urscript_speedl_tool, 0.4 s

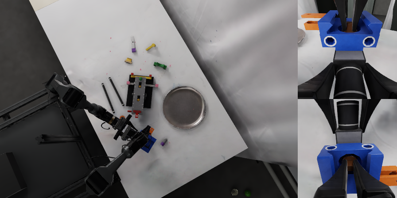R -40 1328 -7, 0 100 0, 54 0 84, 9. L -90 1385 25, 81 26 -52, -54 0 -84, 48. Camera 1442, 0 99 16, 100 0 0

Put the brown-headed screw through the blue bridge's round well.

speedl(in_tool([0.001, 0.000, 0.001, 0.00, 0.00, 0.08]), a=5) # right
rq_move(255) # right
speedl(in_tool([0.000, 0.000, 0.000, 0.00, 0.00, 0.00]), a=5) # left
rq_move(168) # left
